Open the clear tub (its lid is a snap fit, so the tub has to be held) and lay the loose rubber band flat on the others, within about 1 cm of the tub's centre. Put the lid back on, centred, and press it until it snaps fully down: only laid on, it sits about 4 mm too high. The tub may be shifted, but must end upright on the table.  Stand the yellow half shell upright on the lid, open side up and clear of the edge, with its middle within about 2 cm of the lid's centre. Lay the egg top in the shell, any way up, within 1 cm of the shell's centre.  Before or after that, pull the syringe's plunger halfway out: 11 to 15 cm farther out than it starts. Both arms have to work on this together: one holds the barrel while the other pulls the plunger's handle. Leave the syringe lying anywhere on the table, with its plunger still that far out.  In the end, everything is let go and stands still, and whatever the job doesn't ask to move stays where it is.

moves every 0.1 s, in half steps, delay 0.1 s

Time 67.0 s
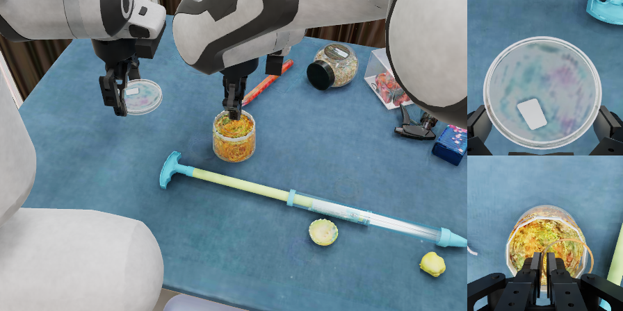C551 R500656402498600499485499401005e549539306 L451655408500600500485500401081e453517318

R508502523
R510506514
R510508508
R510510508
R510510508
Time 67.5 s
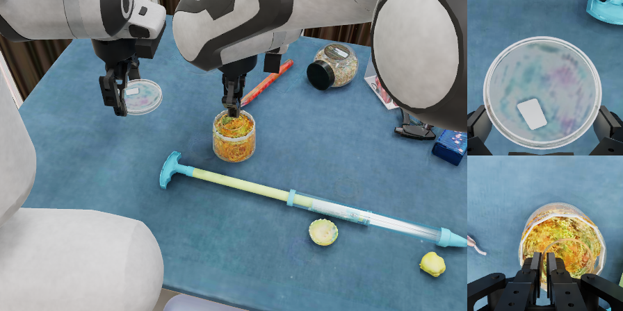C551 R500659404498600499485498401005e548542309 L451655408500600500485500401081e453517318

R510504508
R510498508
R508494508
R508490508
R508490508
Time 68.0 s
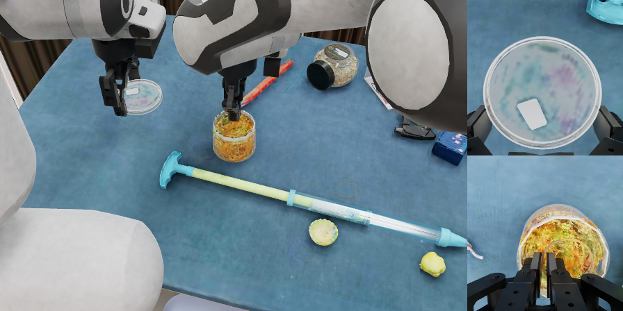C551 R500660404499600498485498401005e548543310 L451655408500600500485500401081e453517318

R510492506
R509494502
R508496500
R504498499
hold
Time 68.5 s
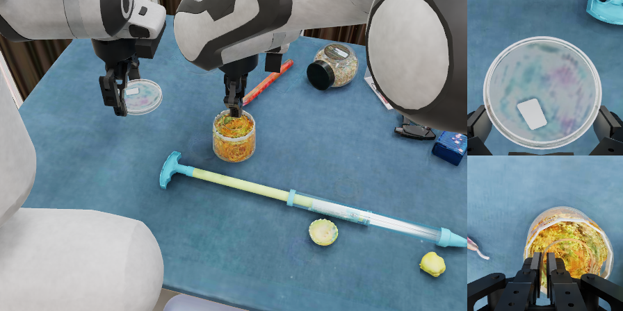C551 R501659405500600498485498401005e548543310 L451655408500600500485500401081e453517318

hold
hold
hold
hold
R499500498500502500519
R499500498500502500519
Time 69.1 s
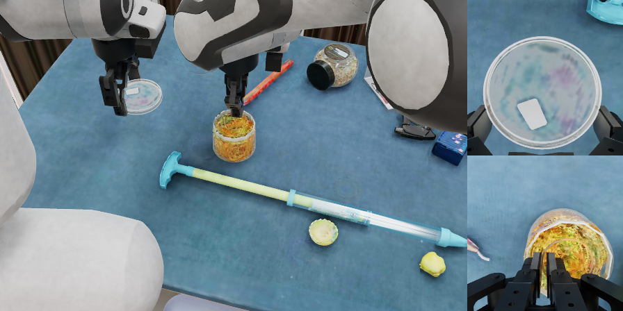C551 R501659405500600498486498401005e548543310 L451655408500600500485500401081e453517318

R499500498500502500519
R499500498500502500508
hold
hold
hold
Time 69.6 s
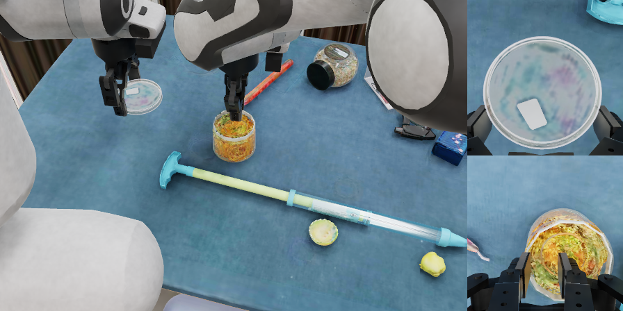C551 R501659405500600498485498401024e548543310 L451655408500600500485500401081e453517318

hold
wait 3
R506480490500498500540
R511460480500498500540
R524458465500482500540
R534458448501466502532
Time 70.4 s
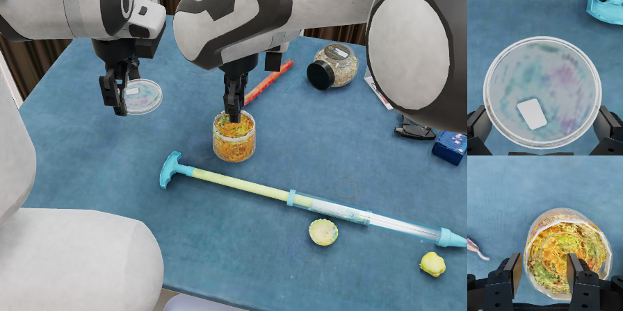C551 R501658405501600498485498401044e548543309 L451655408500600500485500401081e453517318

R547466428501452502519
R558476415501444502506
R563482409503442503500
R564486405503442503500
R564490403503442503500 L530502494
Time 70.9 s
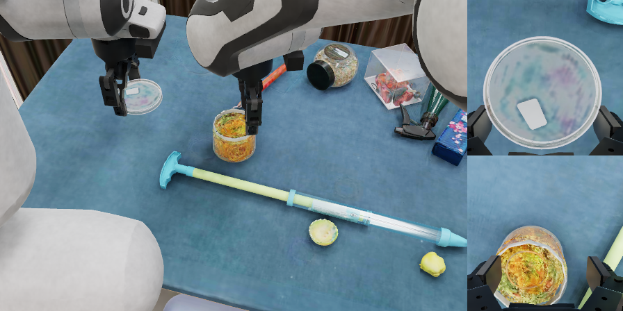C551 R508655395501600497513497401070e552535303 L451655408500600500485500401081e453517318

R564492403503442503500 L557504489
R562494405505440503500 L585508486
R562498405505440503500 L602510480
R563502407505442503500 L606512477
R563504407505442503500 L601514474
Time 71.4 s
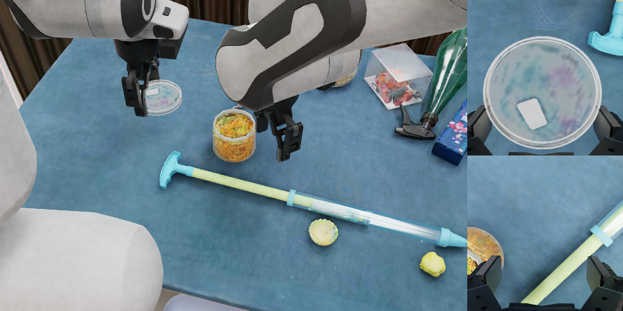C551 R518657378502600496550496413070e558526293 L465655407500600499485499401081e455517318

R563504409505442503500 L593514476
R563504409505442503500 L591514476
R561504410505442503500 L590516479
R561504410505442503500 L590516481
R559504410505442503500 L589518483
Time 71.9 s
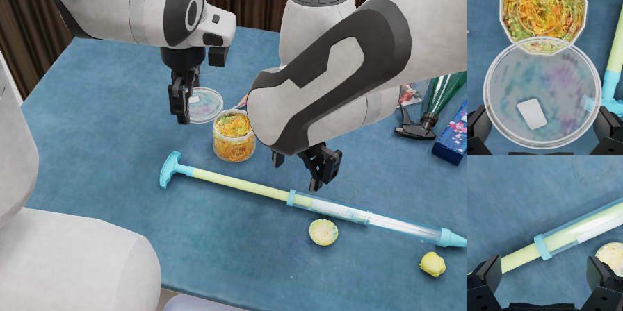C551 R527660365502600496575496434070e562521286 L481656403500600498485498401081e459517318

R556504415505446505500 L584520489
R543498435505460505500 L561516497
R535500445505466505500 L540524504
R529502453505468505500 L523528509
R524502459505472505500 L515532509
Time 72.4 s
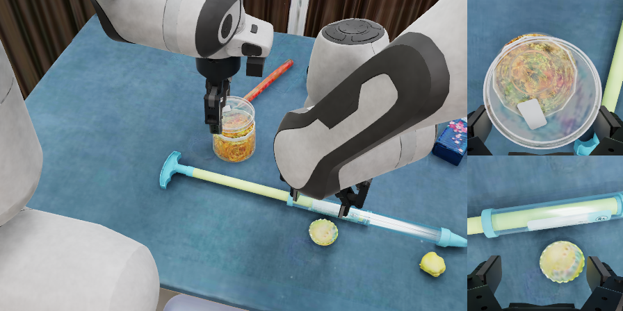C551 R536664352503600497592496460070e564518279 L495659399500600498485498401081e462518319

R521508468505480505500 L511526510
R517510477505490505500 L508518508
R512510484505494505500 L506510509
R510512489505496503500 L506504509
R510514491505496503500 L506504509
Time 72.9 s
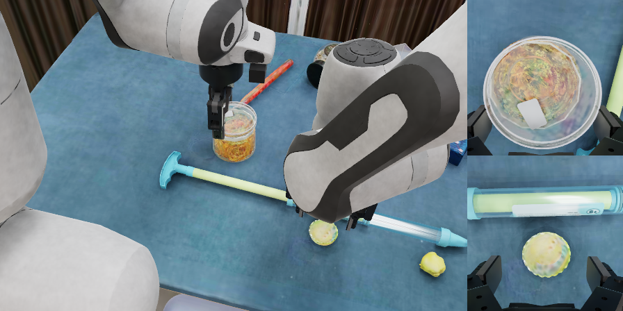C551 R537666348502600498594497467070e564518279 L495661399500600498485498401081e463519322

R511518493 L506504509
R511522495 L505504505
R510520497 L503504503
R508518500 L500504500
R507514502
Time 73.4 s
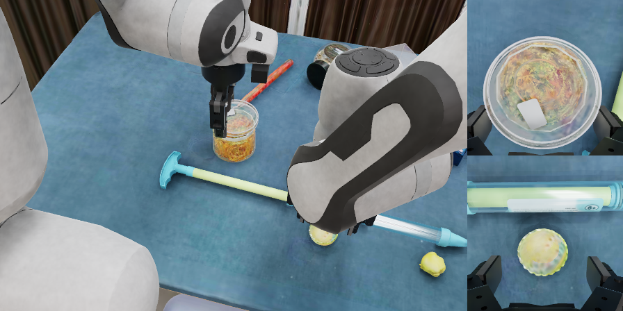C551 R538668347502600499595497468070e564518279 L496662401500600500485500401081e463519322

R507512502
R507510502
R507510502
R506510500
R506508500
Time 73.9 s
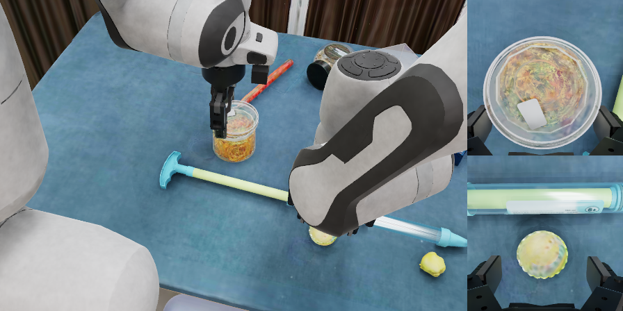C551 R538669347502600500595498468070e564518280 L496662401500600500485500401081e463519323

R502504499
hold
hold
hold
hold
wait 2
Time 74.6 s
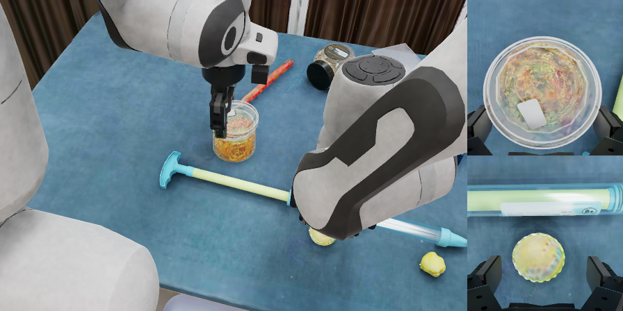C551 R539670347501600500595499468070e565519281 L496662401500600500485500401081e463519322

R499506502 L502498499501500510490
R497516503 L506496500503500520490
R497522505 L508496500502500516490
R497528505 L512496497499500511490
R497528505 L506500500497500505490
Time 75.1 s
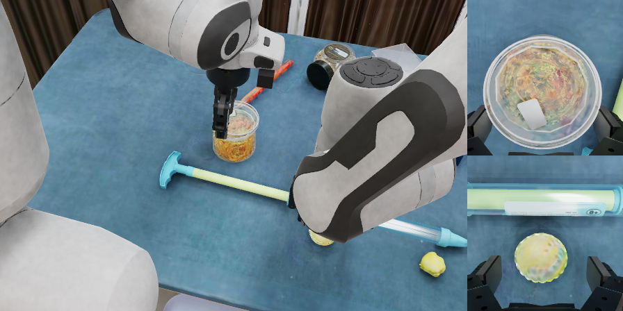C551 R538671347501600500596499470070e565519282 L497662400493600503485502401081e464519322

R498526507498506501500 L499504502495500505490
R496518507498506501500 L495508505
R496512509498506501500 L497510505
R496508509 L501512504
R498506509 L501514504
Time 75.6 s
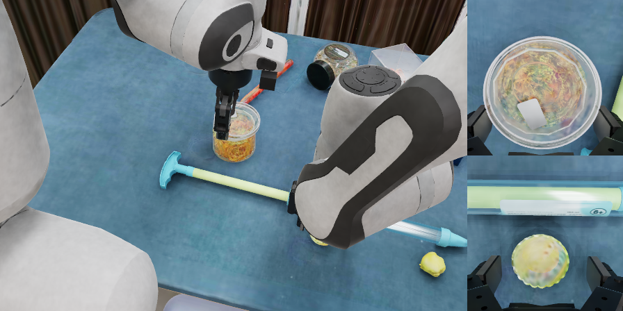C551 R538673347500600500595499470070e565520285 L496662400492600502485501401081e464519323

R498506509 L503512505
R498506507 L504510507
R498506507499504498460 L504506507
R497504505499504498460 L504504507
R496504501499502498460 L504504507
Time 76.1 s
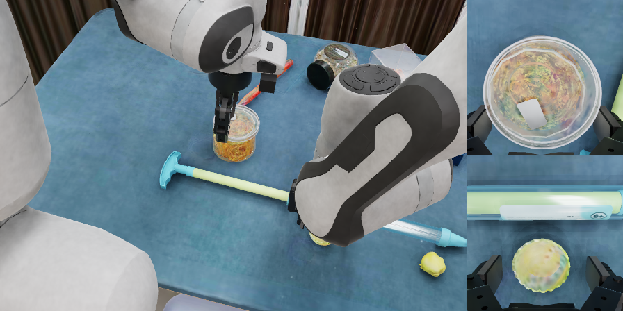C551 R538674348501600500595499468053e565521285 L496664400492600502485500401081e465520323

R496502499500500500460 L504504507
R499500496500500500460 L504504507
R501500498500500500460 L503504503
R501500498500500500460
hold
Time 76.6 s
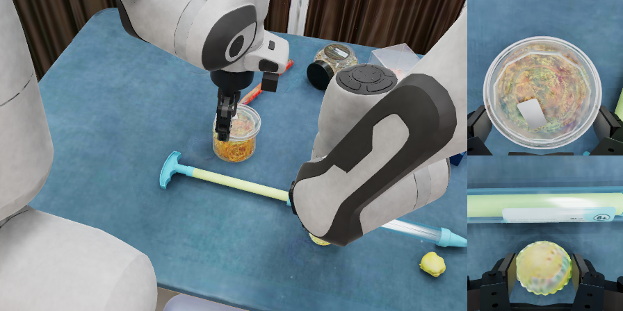C551 R538674348501600500595499468044e564521286 L497664401491600501485500401081e465520324

hold
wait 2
R501484498 L494498500
R501466498 L490496501
R501450498 L485496500
R501436498 L485496500
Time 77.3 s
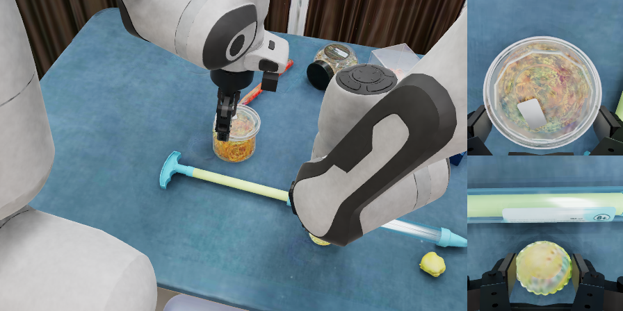C551 R538674348501600500595499467044e564521285 L497664401491600500485499401081e466521325

R503432497 L485496500
R508440498 L491498498500502492490
R509454496 L493500498498502486490
R511466493 L495504497499502480490
R512474491 L499506496498502476490
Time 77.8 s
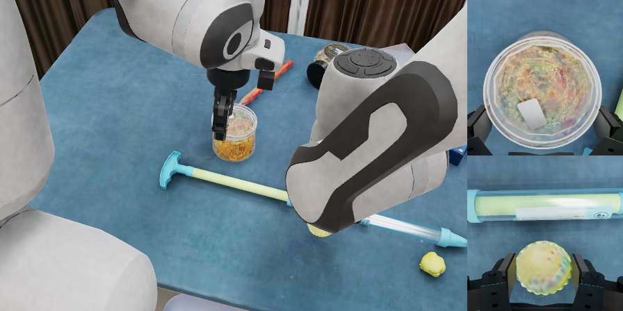C551 R537668349501600500594499467044e564519281 L495664401493600499486498401081e465521325

R512476489 L499506496501502479490
R512476489 L500504494502502485490
R510478491 L503502495502502491490
R508480492 L507502494502502491490
R504486493 L507504494502504491490
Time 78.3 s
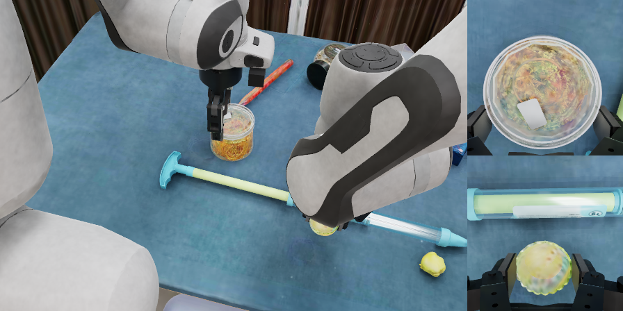C551 R538666349501600499595499467044e564518278 L494665402498600498486498401081e464521326

R501494496 L507508494502502491490
L503512495502502493490
R498504501 L503514495
R499506502 L503516495
R497506503 L503516495
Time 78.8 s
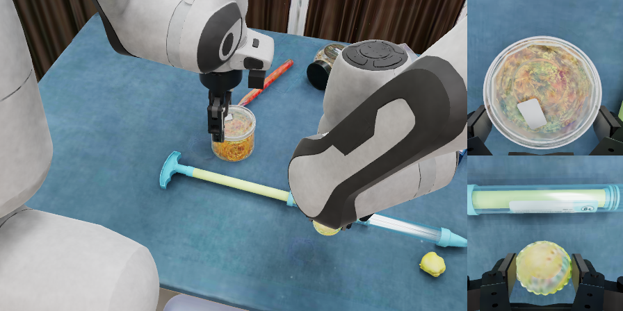C551 R538665348501600500595499468044e564517275 L495666401500600499486499401081e464521326

R497506505 L501518496
R497506505 L501520496
R497506505 L501524496
R497506505 L503526495
R497506505 L501522496
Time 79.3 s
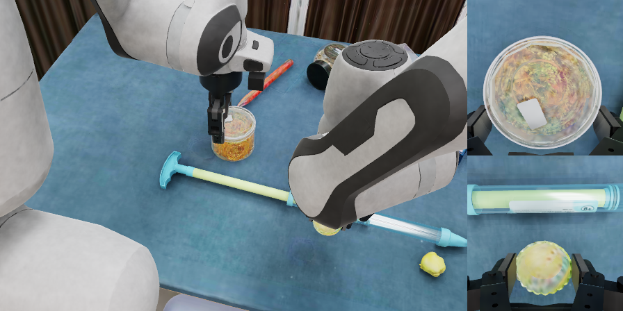C551 R538665348501600500595499468044e564517275 L495667401500600499486499401081e464521326

R497506505 L501520496
R497506505 L501520496
R497506505 L501520496
R497506505 L501520496
R497504505 L501520496
R499502504 L501520496
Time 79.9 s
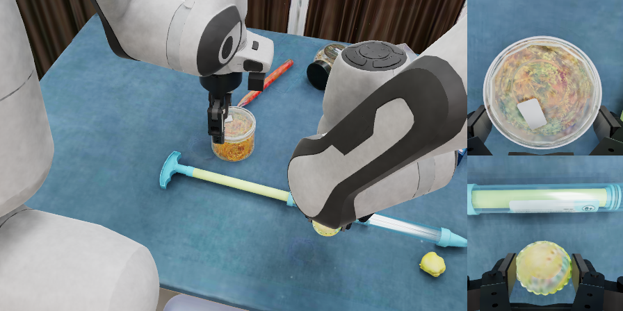C551 R538665348501600500595499468044e564517276 L495667401500600499486499401081e464521327

L501520496
L501520496
L501520496
L501520496
L501520496
L501510498
L499500498
L499500498499502496514
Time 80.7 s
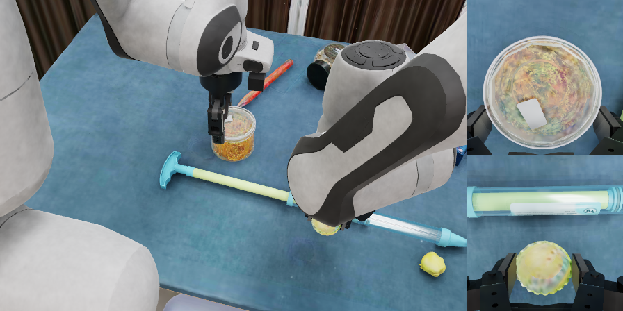C551 R538665348501600499595499467044e564517277 L495667401500600499486499401081e464521327

hold
hold
hold
hold
hold
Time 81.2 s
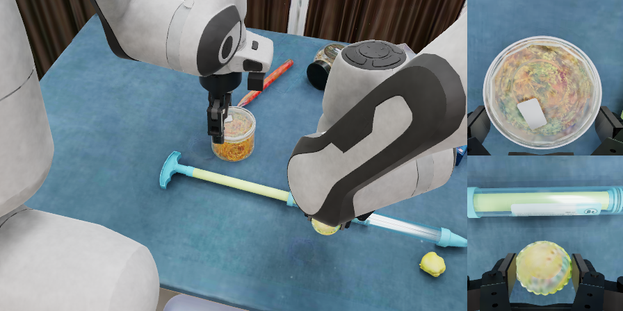C551 R538665348501600500595499467044e564517277 L495667402501600499485499401085e464521327

hold
hold
hold
hold
hold
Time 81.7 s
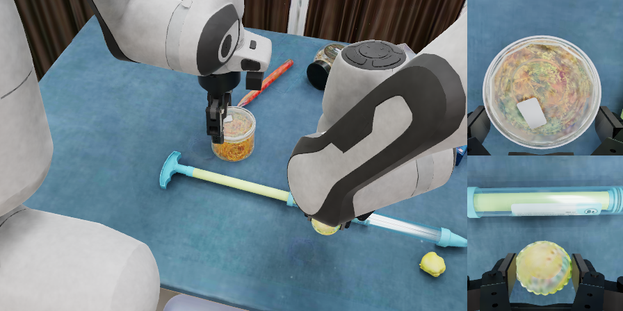C551 R538665348501600500595499468044e564517277 L495667401502600499485499401085e463521327

L490498501
L478496504
L466484505
L456472507
R488482518500506500490 L454454508
R473466538500514500490 L453438504
R455460559500526500490 L450426490
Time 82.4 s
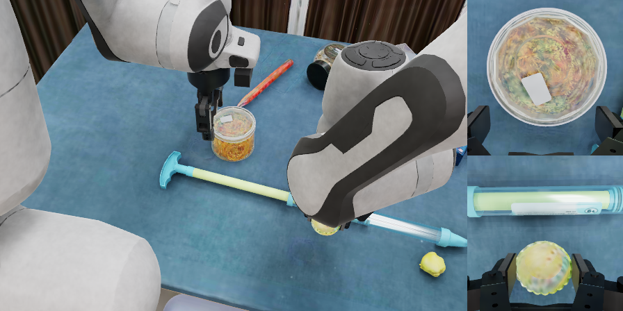C551 R537665349500600500594500467044e564517277 L489665404503600499485499401085e461520325

R444456572498538499490 L445420479
R438462578496542499490 L431434466
R437470583496542499490 L418450455
R437482585494540500490 L411466451
R440492586493540498490 L408478447501500504500
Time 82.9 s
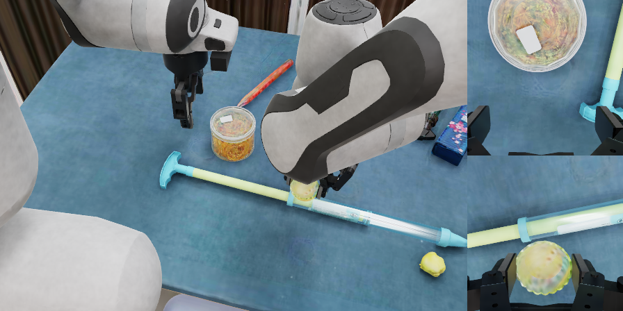C551 R527655362500600503584502446044e563518279 L478657401502600499484500401085e458516316

R441498590491540498490 L410482449
R441498590493540498490 L413484452
R441498592493540498490 L414482456
R441498592493540498490 L415482460
R441500592493540498490 L413484461
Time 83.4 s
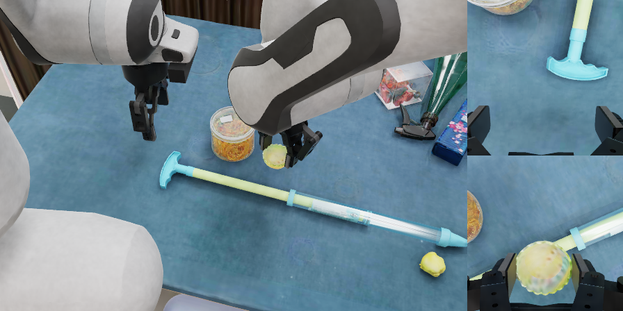C551 R517652374499600502571502430044e560522287 L464657394502600498485498401085e455514310

R442502594495542497490 L413484461
R442506596495542495490 L439484470
R440510596495542495490 L462484481
R443514591495542495490 L485484489503502505500
R446516588495544497490 L495484495503502505500
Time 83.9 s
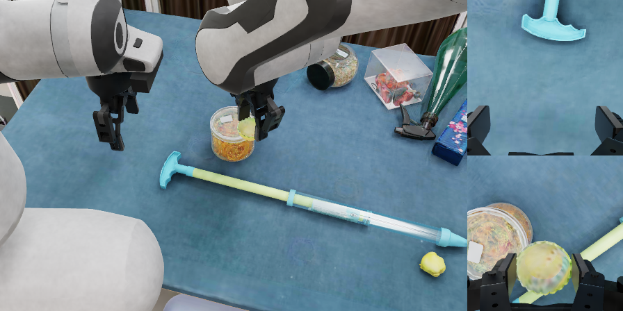C551 R506651388499600501552501415044e556529297 L452656389502600498485498401085e452513305

R459522575495534497490 L495486497503502505500
R469526562497522497490 L495486497
R482530544497514495490 L497488497
R493530529497508495490 L499490496
R499526519497506495490 L499494496
